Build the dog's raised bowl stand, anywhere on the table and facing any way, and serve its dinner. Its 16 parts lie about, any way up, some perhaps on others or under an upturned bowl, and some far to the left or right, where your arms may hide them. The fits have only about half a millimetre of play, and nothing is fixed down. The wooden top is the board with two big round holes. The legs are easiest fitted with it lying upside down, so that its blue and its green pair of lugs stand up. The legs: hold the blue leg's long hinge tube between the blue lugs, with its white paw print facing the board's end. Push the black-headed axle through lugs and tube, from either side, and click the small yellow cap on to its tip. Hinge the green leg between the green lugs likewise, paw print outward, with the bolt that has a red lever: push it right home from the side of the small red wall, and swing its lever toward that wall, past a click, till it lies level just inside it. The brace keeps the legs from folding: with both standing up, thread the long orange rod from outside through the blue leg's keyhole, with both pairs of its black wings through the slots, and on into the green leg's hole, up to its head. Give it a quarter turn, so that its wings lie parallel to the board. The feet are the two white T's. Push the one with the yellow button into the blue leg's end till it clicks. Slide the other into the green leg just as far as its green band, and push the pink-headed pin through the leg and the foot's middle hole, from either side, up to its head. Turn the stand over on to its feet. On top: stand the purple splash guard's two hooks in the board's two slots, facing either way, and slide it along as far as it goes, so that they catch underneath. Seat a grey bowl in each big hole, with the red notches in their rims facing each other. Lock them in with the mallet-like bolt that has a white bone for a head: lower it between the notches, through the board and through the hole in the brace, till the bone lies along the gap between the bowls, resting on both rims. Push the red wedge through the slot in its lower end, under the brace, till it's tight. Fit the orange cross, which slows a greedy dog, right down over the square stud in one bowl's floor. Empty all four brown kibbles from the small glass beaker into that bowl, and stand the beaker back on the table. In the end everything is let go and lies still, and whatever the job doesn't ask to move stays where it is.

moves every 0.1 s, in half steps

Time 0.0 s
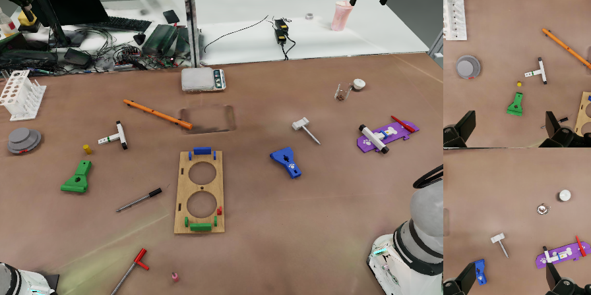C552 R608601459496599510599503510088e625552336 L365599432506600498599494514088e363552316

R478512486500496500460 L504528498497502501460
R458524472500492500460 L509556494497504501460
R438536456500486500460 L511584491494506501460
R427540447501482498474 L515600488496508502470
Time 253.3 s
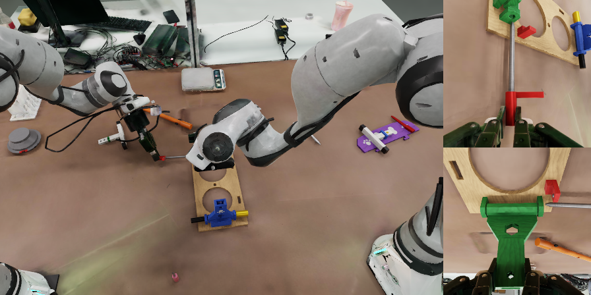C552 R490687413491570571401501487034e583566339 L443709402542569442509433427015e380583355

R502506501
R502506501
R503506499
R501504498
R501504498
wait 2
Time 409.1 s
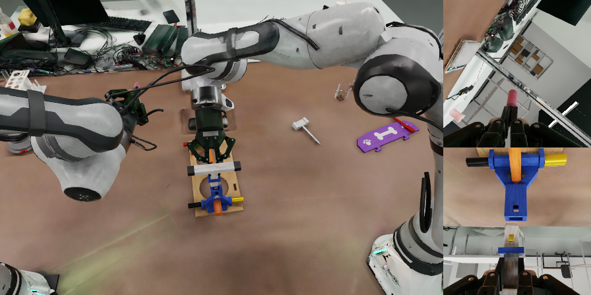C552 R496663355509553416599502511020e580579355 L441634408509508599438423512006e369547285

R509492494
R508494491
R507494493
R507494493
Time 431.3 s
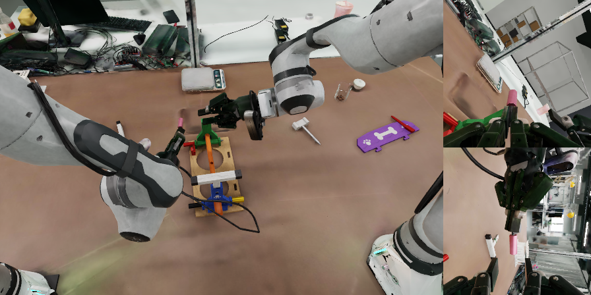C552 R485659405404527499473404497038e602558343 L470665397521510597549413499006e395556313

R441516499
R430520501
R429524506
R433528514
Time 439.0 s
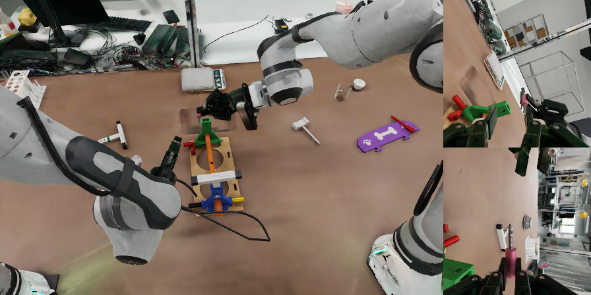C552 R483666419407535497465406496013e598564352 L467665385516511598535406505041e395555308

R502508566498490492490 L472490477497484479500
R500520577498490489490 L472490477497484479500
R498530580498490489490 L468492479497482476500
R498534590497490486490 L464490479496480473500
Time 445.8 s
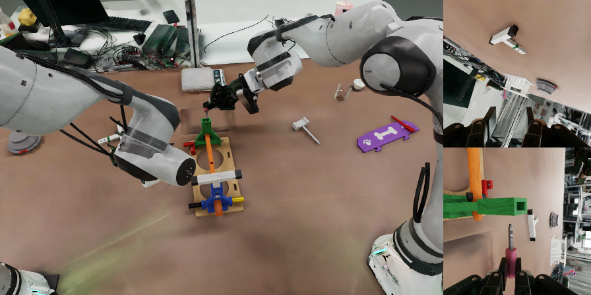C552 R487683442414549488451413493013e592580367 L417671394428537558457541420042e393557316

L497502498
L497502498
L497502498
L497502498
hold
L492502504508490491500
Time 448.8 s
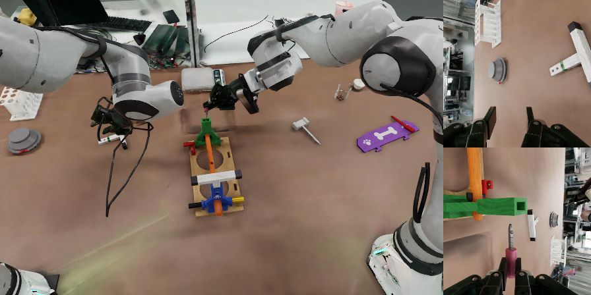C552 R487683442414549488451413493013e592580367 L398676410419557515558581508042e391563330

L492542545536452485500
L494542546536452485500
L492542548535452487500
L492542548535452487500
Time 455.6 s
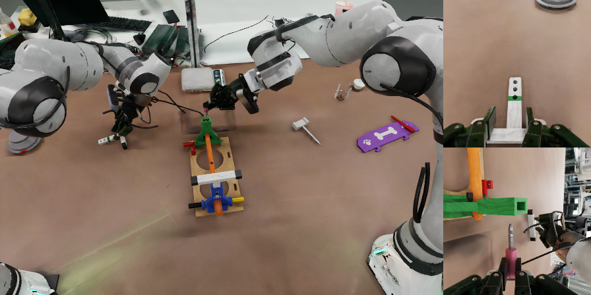C552 R487683442414549488451413493013e592580367 L397709430440575473463504593042e397596356

L480516501507502500500e504484491
L479516503507500500500e507486490
L482514502507500500500
L490512501
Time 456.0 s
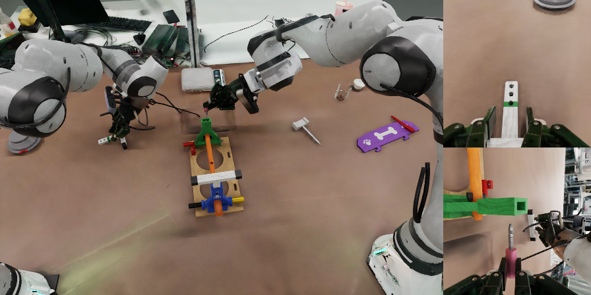C552 R487683442414549488451413493013e592580367 L394711430439575475464502593042e397595356

L497512498
L499510497
L497510498
L498508499
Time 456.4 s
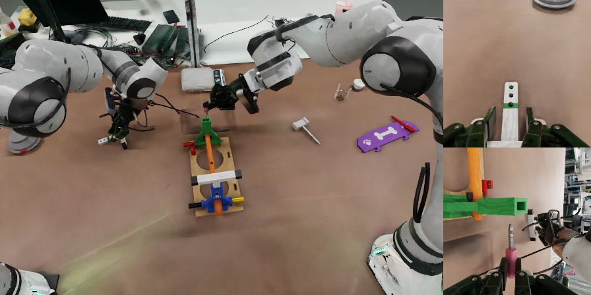C552 R487683442414549488451413493013e592580367 L394711430438575475464502593042e397595355

L500508500
L502506501
L502506501
L502506501
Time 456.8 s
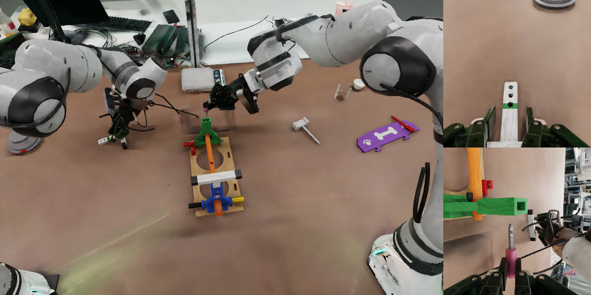C552 R487683442414549488451413493013e592580367 L393712430439575476464501593042e397595355

L501506498
hold
hold
hold
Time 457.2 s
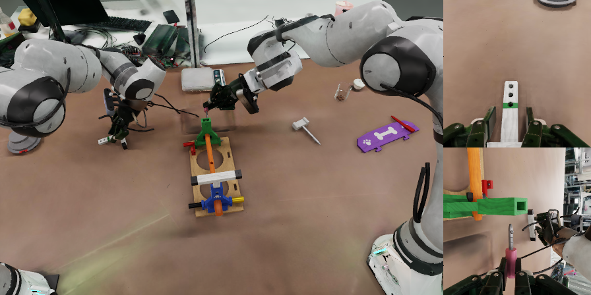C552 R487683442414549488451413493013e592580367 L393712430440576476464501593042e397594355

hold
hold
hold
hold
L501500503500500500460
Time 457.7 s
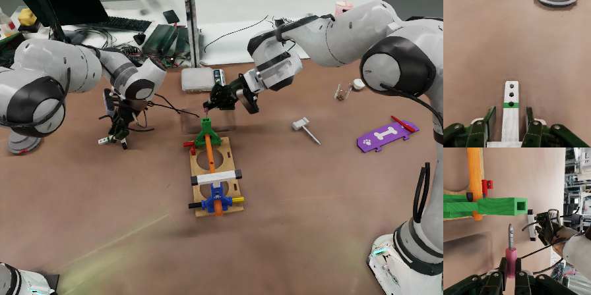C552 R487683442414549488451413493013e592580367 L394712430440576476464500593042e397594355

L501500503500500500460
L501500503500500500460
L501500503500500500475
L501500503500500500481
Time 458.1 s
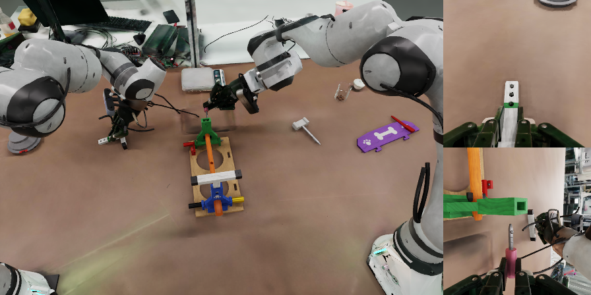C552 R487683442414549488451413493013e592580367 L394712430440576476464500593020e397594355

L501500503500500500481
L501500503500500500481
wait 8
L499472502
L500444500
L506424499492514497490
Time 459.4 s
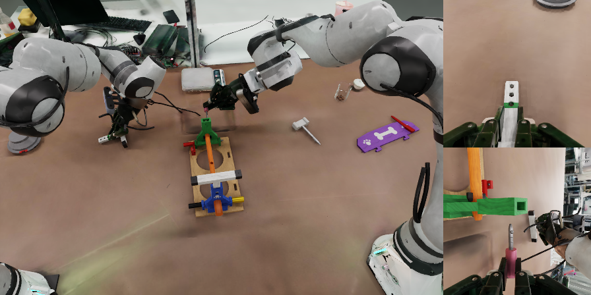C552 R487683442414549488451413493013e592580367 L394710431440577477464500593020e397593354

L512412493486528496490
L522420488480542494490
L529432481477550495490
L530446477476554496490
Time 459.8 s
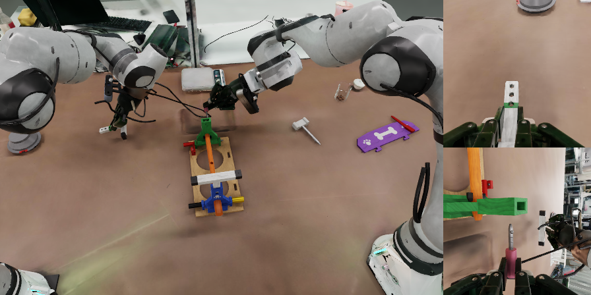C552 R487683442414549488451413493013e592580367 L399699432441579482480508598020e397587351

L528454475475556498490
L527460477475558498490
L528462480475558498490
L525464483475558498490
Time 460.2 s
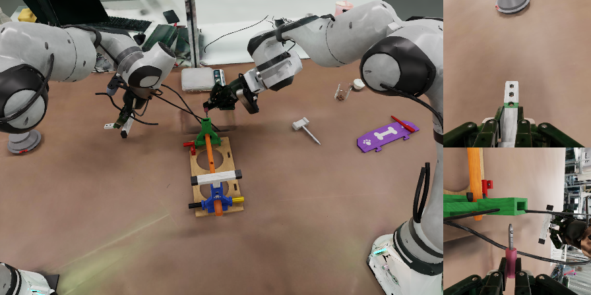C552 R487683442414549488451413493013e592580367 L405694431440579487502518598020e397583348

L526466486478558497490
L527468489478558497490
L527468489478560497490
L527470489478560500490
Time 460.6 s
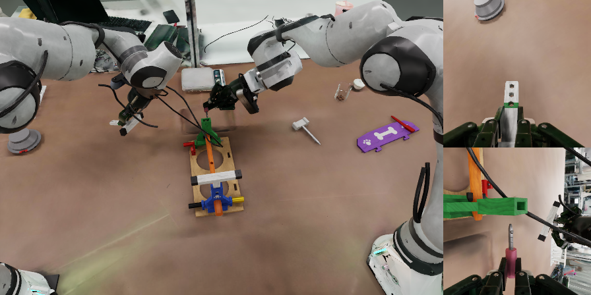C552 R487683442414549488451413493013e592580367 L411690430440579495531530590020e397579345

L527470489478560500490
L528472490479560503490
L528472490479560503490
L527472492479560503490
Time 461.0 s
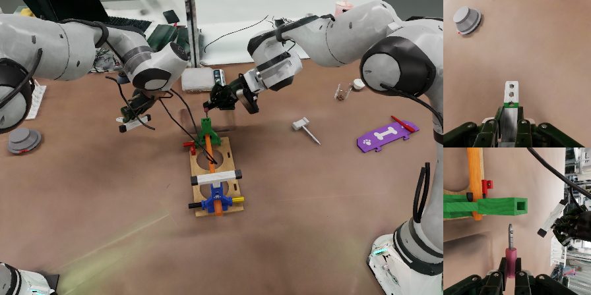C552 R487683442414549488451413493013e592580367 L417687429440580502553538575020e397576342

L527472492479558503490
L524472492479558506490
L524472492479560506490
L526474493478560507490
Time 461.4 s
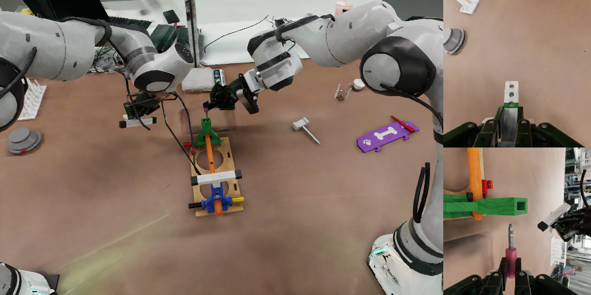C552 R487683442414549488451413493013e592580367 L421684429441580508568545558020e397574340

L527474492478560507490
L526474493480560508490
L526474493480560508490
L526474493482560509490
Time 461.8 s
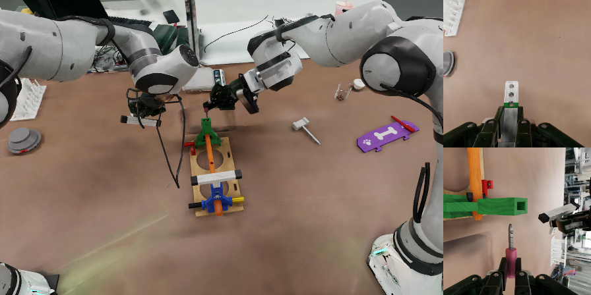C552 R487683442414549488451413493013e592580367 L426682428442580514579552532020e397572338

L526474493482560509490
L526474493481560511490
L526474493481558511490
L526474493482558512490
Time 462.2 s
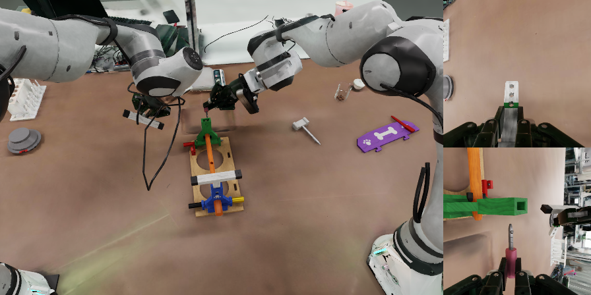C552 R487683442414549488451413493013e592580367 L432679428444580521582557502020e397570336

L528474494482558512490
L518478495488544511490
L515478496489542509490
L512480496491540511490
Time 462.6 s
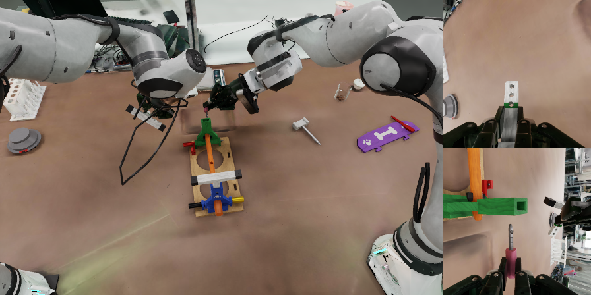C552 R487683442414549488451413493013e592580367 L436677427446580526579559481020e396569334

L511480498491540511490
L507482497494532508490
L507482497494530508490
L509482497494532508490
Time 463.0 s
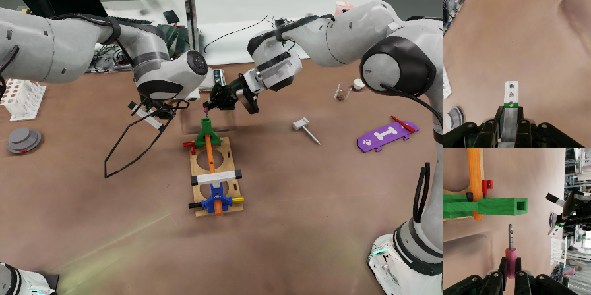C552 R487683442414549488451413493013e592580367 L438676427447580529574560469020e396568333

L511482498492534509490
L512482496492534509490
L505484496496526507490
L499486497498518506490
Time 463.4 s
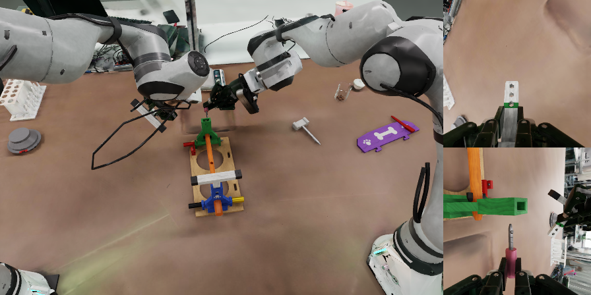C552 R487683442414549488451413493013e592580367 L441675427449580531568560459020e396567333

L496488499501514506490
L496488499502512504490
L496488499502512504490
L496488499501510503490
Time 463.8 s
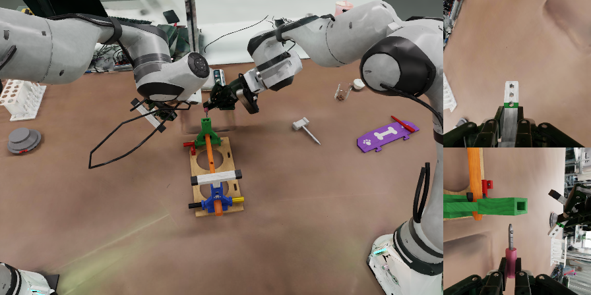C552 R487683442414549488451413493013e592580367 L441675427448579533567561458020e396567333

L495490497501508503490
L494492498
L496496499
hold
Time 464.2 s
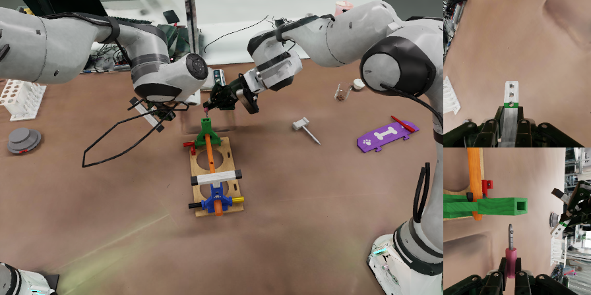C552 R487683442414549488451413493013e592580367 L440674427449578535565562455020e395566331

hold
L501502503
L503502502
L503502502
L503502502
L503502502
L503502502
L503502502
L503502502
L503502502
L503502502
L503502502
L503502502
L503502502
L503502502
L513498502495514504490
L523492501490530508490
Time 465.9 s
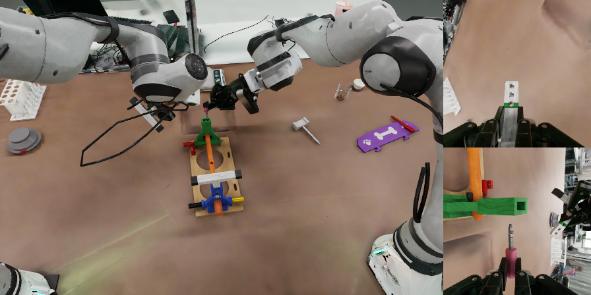C552 R487683442414549488451413493013e592580367 L441674427449579535563562453020e395566331

L532488499485542512490
L533484498484546513490
L531482497485548516490
L528478497483550518490
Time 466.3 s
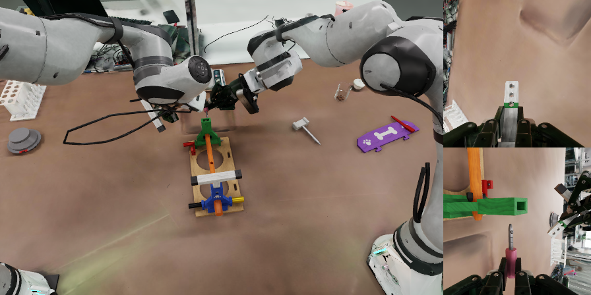C552 R487683442414549488451413493013e592580367 L447673427453578540545561435020e395565331

L527476496485550519490
L525474495485550519490
L526472493485550519490
L524472492487550520490
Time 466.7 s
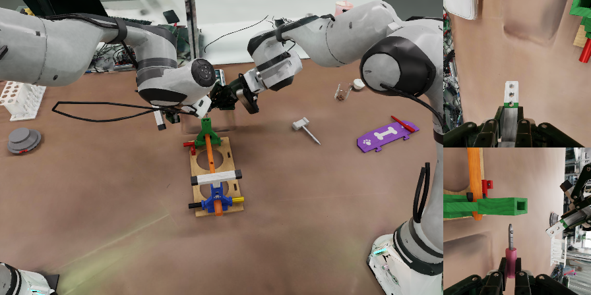C552 R487683442414549488451413493013e592580367 L453671427456578545521558421020e395565330

L524472492487550520490
L523472491488550521490
L521474490488550521490
L519474489488550521490
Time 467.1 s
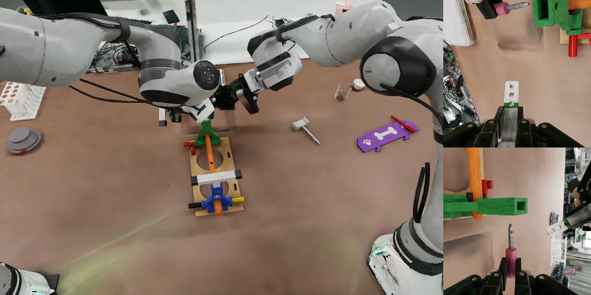C552 R487683442414549488451413493013e592580367 L459668427461577551494553415020e395565329

L519474489488550521490
L518474488489550524490
L519474486491550525490
L517474485491550525490
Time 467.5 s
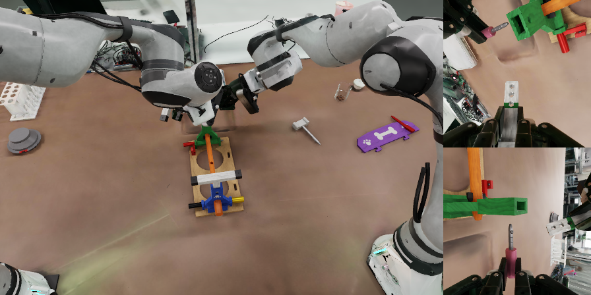C552 R487683442414549488451413493013e592580367 L464666426465576556467546417020e395564329

L520474484491548525490
L520474484491548525490
L520474484493548524490
L523474487493550524490
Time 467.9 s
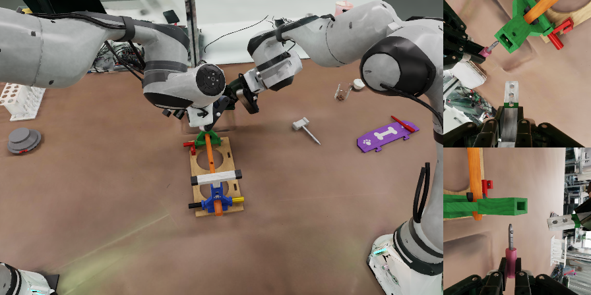C552 R487683442414549488451413493013e592580367 L471664426470575560443536426020e396564328

L523474487495550526490
L523474487494550527490
L523474487494548527490
L526474486496548528490
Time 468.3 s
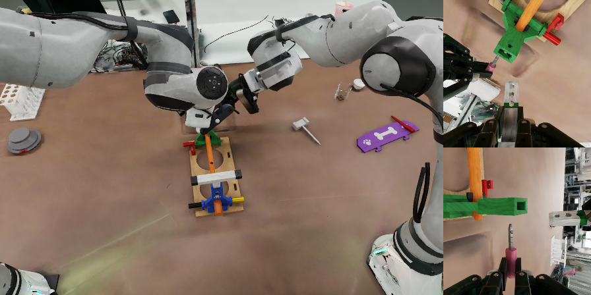C552 R487683442414549488451413493013e592580367 L477662424476573564422525442020e396564328

L531474489496548528490
L535472490497548527490
L539474492498548528490
L545474494498548528490
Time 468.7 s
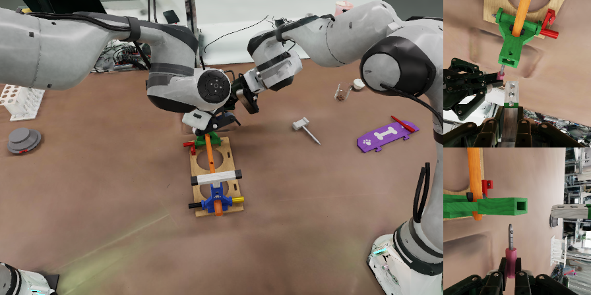C552 R487683442414549488451413493013e592580367 L483659423482572567408512463020e396564327

L547484495498548528490
L547494495500544526490
L537502498500534522490
L524518499500520514490
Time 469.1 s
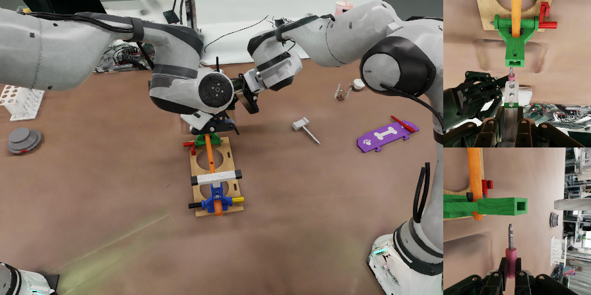C552 R487683442414549488451413493013e592580367 L489658422488570570401500483020e397564327

L515524503500512507490
L511526502499506504490
L508524503
L507520504
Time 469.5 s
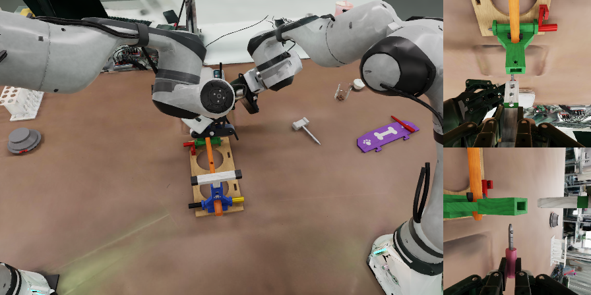C552 R487683442414549488451413493013e592580367 L489662422488570570401497486020e398565329

L507518504
L507518504500504500490
L505514503
L505508503
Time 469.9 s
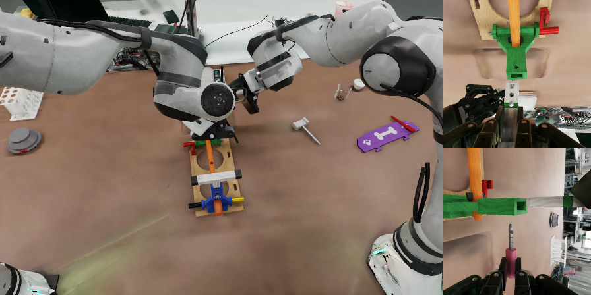C552 R487683442414549488451413493013e592580367 L490664422489571570401497488020e398566330

L502504504
L502500504
L502500504
L502500504
hold
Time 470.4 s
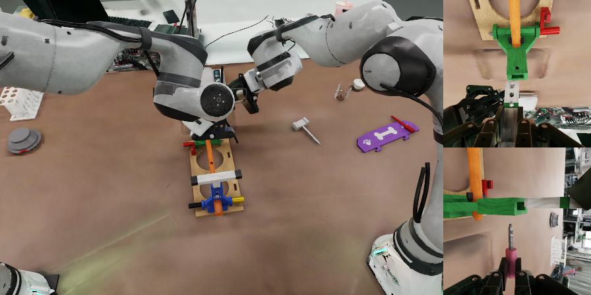C552 R487683442414549488451413493013e592580367 L490665422489571570401497488020e398567330

hold
hold
hold
hold
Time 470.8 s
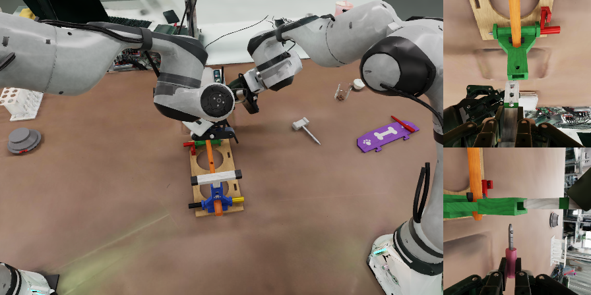C552 R487683442414549488451413493013e592580367 L490665422489570570401497488020e399567330

hold
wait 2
L493504500502498497490
L487506501503496495490
L488508499
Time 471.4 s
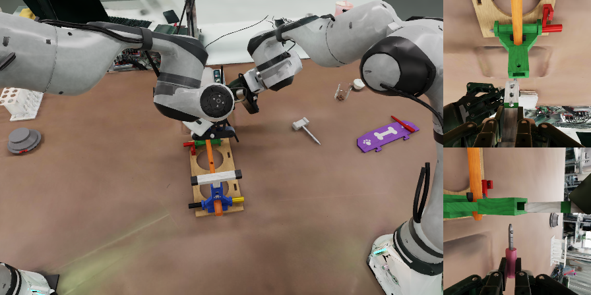C552 R487683442414549488451413493013e592580367 L490664423490570571401498487020e399567330

L483512496
L481514492501498496490
L482512491
L483510489
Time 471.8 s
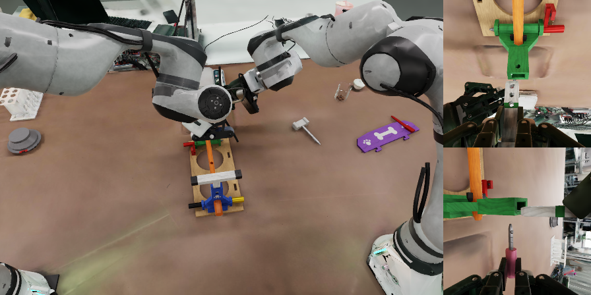C552 R487683442414549488451413493013e592580367 L490666424490569571401501486020e399567330

L485506490
L486502488
L486500488
L486500488
L487500491
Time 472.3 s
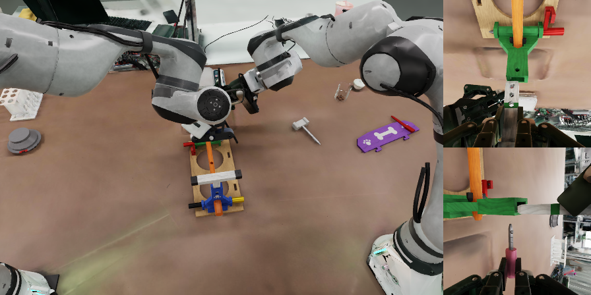C552 R487683442414549488451413493013e592580367 L489667423490570571401501486020e399567330

L487496494
L488492497
L491490499
L496494499
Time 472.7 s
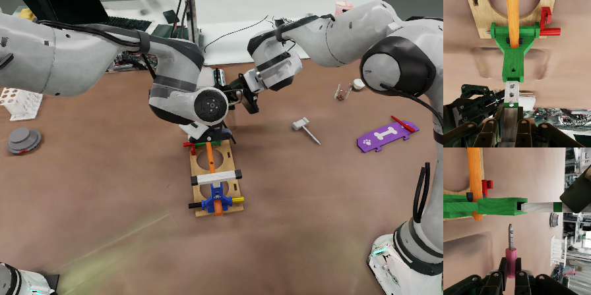C552 R487683442414549488451413493013e592580367 L488666423490569571401501486020e398566329

hold
hold
L504504498
L503504499
L504502501
L504502501
L504502501
L504502501
L504502501
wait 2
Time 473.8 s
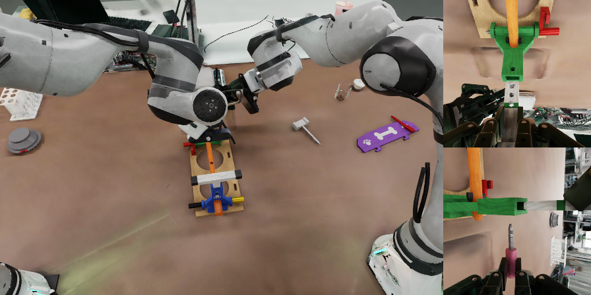C552 R487683442414549488451413493013e592580367 L488666422491569572401501486020e397565329

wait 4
L502508504497500501490
L502512504
L502514504
L504514505
L505514503
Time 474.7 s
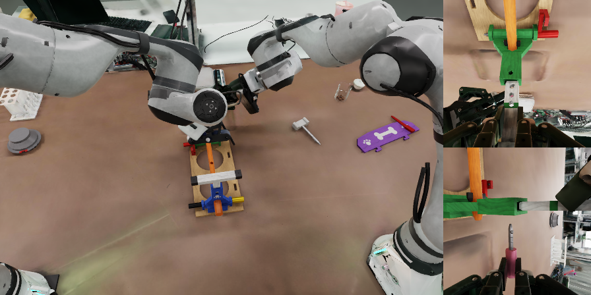C552 R487683442414549488451413493013e592580367 L487668422490570571401500486020e397566330

L507512504
L505512503
L505510503
L505506503
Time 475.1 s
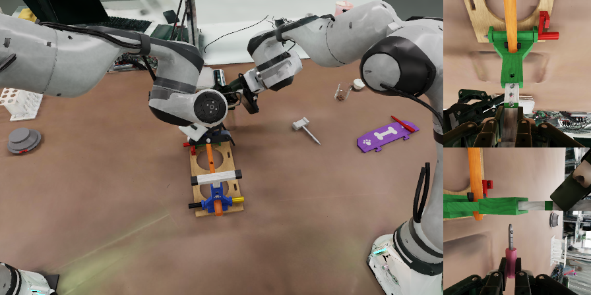C552 R487683442414549488451413493013e592580367 L487669422490570570401500486020e398566330

L505504503
L505502503
L505502503
L505500503
L504500505
L502500504
hold
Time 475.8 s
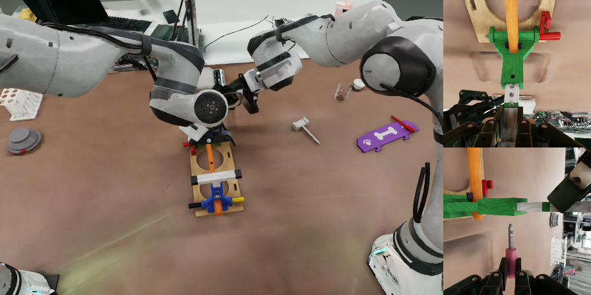C552 R487683442414549488451413493013e592580367 L488669422490570570401500486020e398567331

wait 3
L500504500
L500512500
L500518500497500501490
L500524500
